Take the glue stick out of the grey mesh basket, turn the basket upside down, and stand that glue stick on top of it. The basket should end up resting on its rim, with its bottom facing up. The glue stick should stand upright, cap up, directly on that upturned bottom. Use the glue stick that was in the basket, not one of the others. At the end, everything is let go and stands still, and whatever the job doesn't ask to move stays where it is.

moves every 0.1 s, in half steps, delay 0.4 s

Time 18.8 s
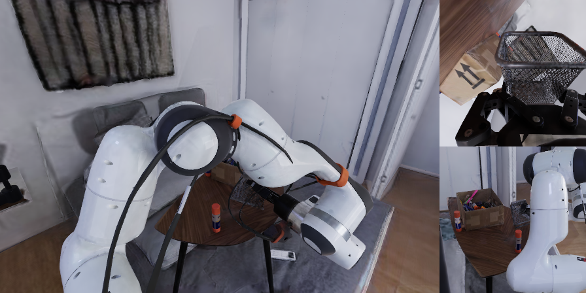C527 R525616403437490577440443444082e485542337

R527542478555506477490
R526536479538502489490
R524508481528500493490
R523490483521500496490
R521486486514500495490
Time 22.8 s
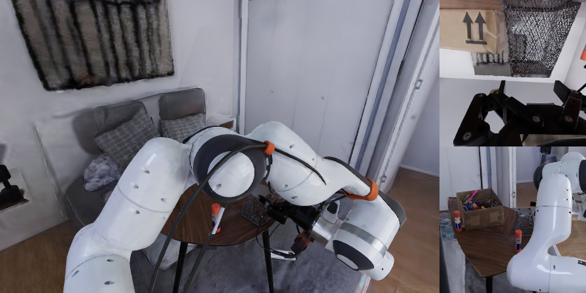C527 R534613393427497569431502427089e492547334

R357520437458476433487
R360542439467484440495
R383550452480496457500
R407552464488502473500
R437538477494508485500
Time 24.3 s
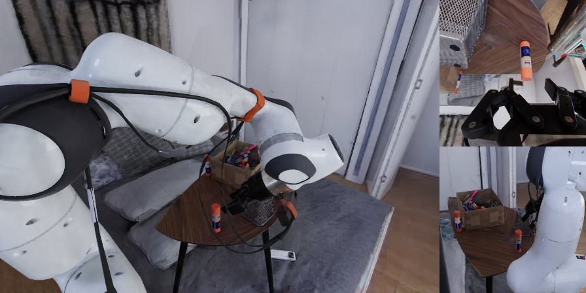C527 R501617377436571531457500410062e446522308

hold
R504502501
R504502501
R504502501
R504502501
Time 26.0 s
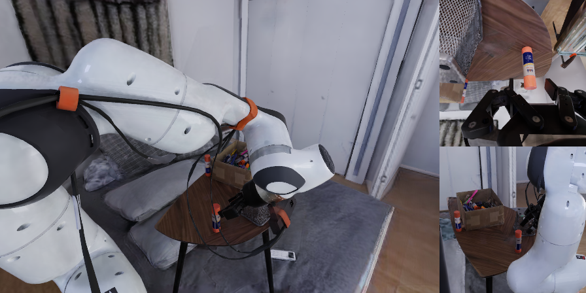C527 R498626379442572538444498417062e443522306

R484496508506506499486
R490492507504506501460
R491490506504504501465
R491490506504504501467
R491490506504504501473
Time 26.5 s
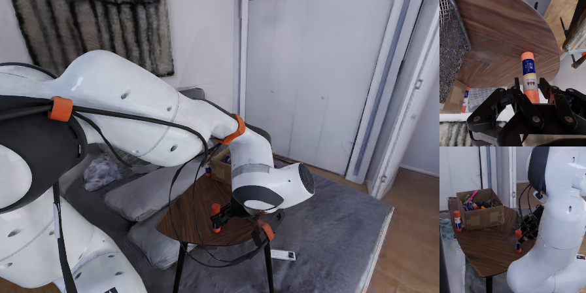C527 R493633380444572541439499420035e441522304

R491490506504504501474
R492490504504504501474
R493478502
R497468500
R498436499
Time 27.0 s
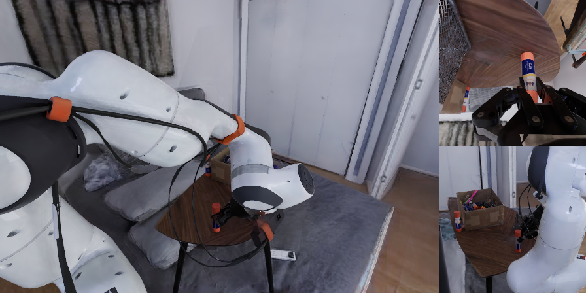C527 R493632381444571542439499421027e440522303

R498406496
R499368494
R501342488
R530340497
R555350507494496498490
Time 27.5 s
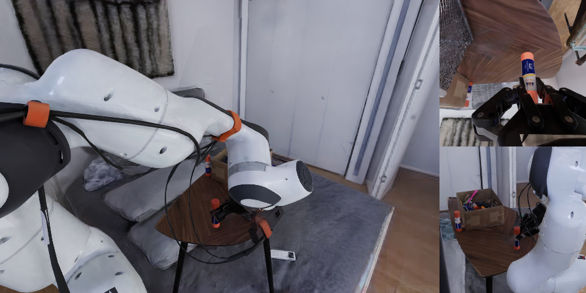C527 R492626382445570546437501423027e436523299

R598402526493496500490
R630450543490494503490
R654492559489492504490
R668514572490492507490
R660534574491490508490
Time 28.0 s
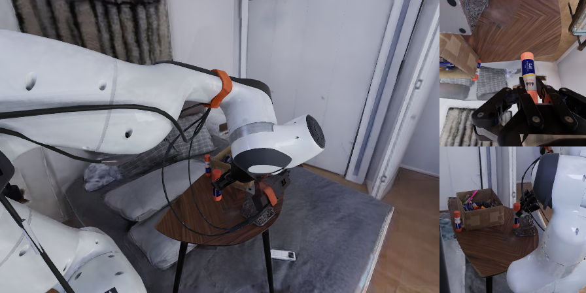C527 R497597385448570549435505424027e434524296

R646544565492488507490
R605552544494488505490
R569552525496488505490
R538536509498488503490
R522518501499490504490
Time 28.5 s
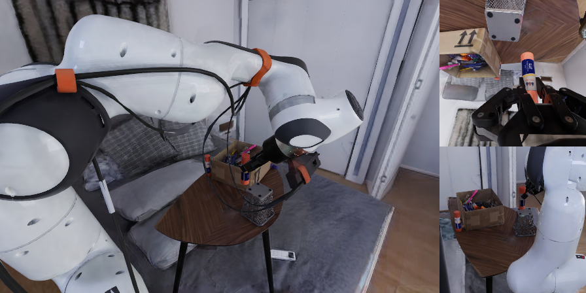C527 R522595396449571548434503425027e449523311

R512506497500490503490
R511502496500492503490
R509502494500492503490
R509506494500492503490
R510508497500492503490
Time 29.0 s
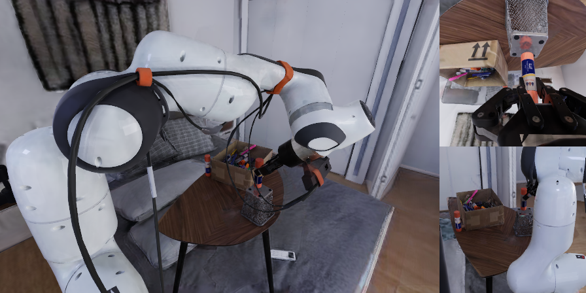C527 R529602400447571546435501424027e459525322

R507508500
R505506504
R502502504
hold
R498496499
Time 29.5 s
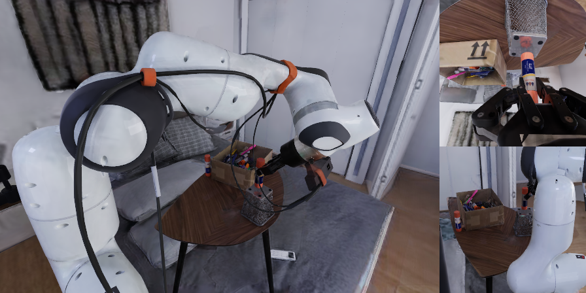C527 R530602399445570545437500422027e461526323

R497496498
R498498496
R497498498
R496498499
R496498499
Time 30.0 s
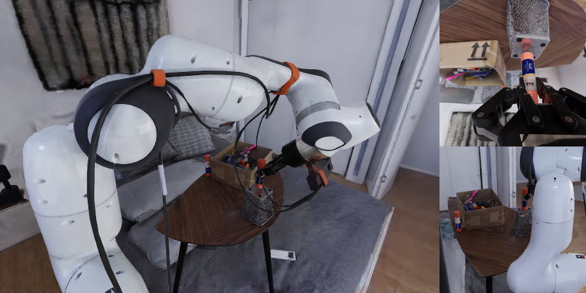C527 R531602399444571544438500421027e462527325

R496498499
R496498499
R496504499
R497510498
R497516498
R497520498
R498520499
R503522500
R504518501
R506514502
R509514502500502497536
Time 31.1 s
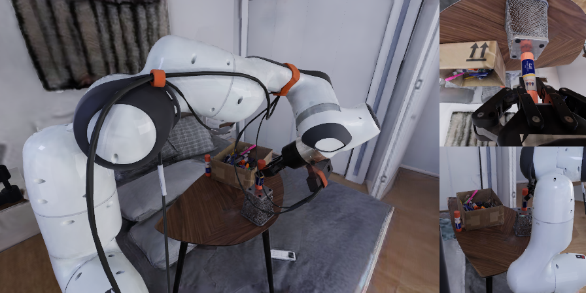C527 R530603399443570544439499421027e462527325

R509514502500502497536
R509512502500502497536
R509512502500502497528
R511500498500502497522
R512488494500502497514
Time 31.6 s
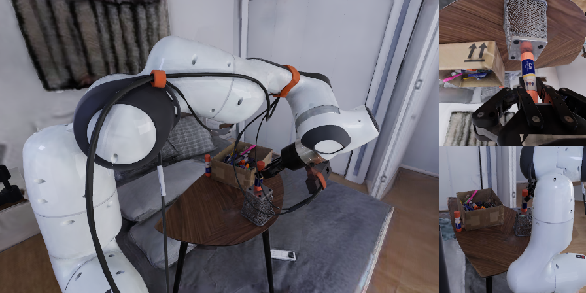C527 R529604398443570543439499421034e462527325

R524456485500502500515
R535428474500500500510
R541402466500500500518
R545392461499500502509
R536410469495500504512
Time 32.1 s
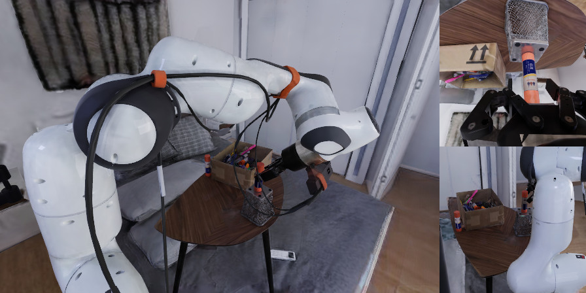C527 R531604398445571544438500422067e462526325

R527432478494500505500
R517462490494500505500
R511484496492500507500
R507494498492500507500
R504496498492500507500
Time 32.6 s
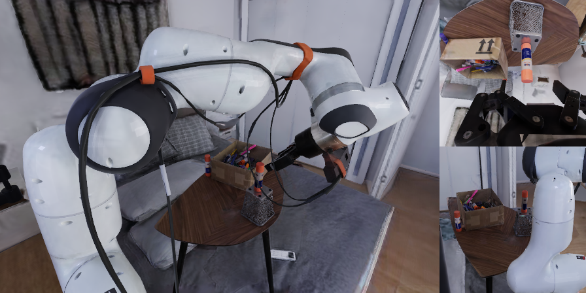C527 R538588392447571547438504422089e463527323

R502492497494500508500
R502490497495500506500
R504492498496500505500
R504494498
hold
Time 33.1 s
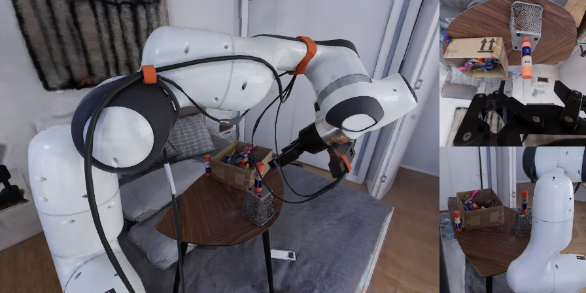C527 R539587392446571545438503422089e465527324

hold
hold
hold
hold
hold
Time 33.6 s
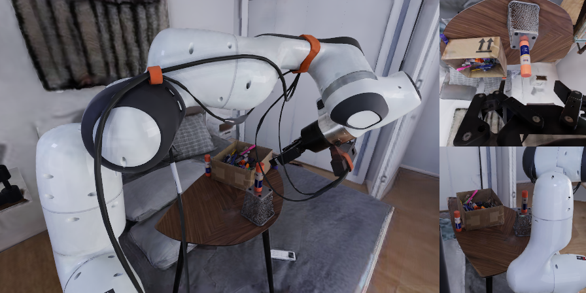C527 R539586392445571544438500422089e466528325

hold
hold
hold
hold
hold
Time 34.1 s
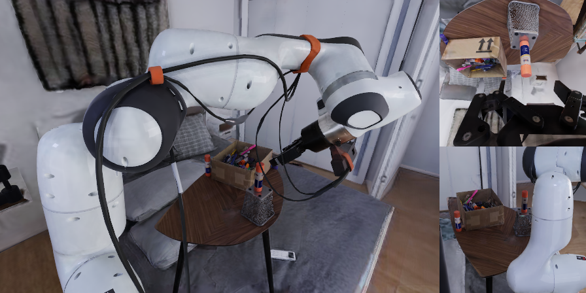C527 R539586392445571544438500422089e466528325

hold
hold
hold
hold
hold
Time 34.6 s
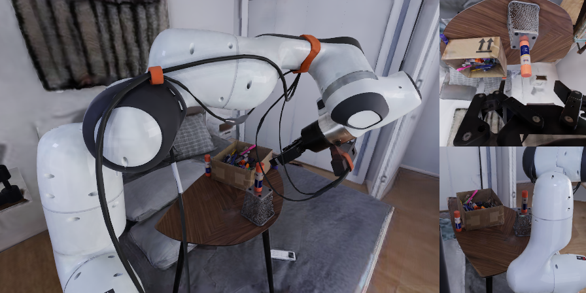C527 R539586392445571544438500422089e466528325

done
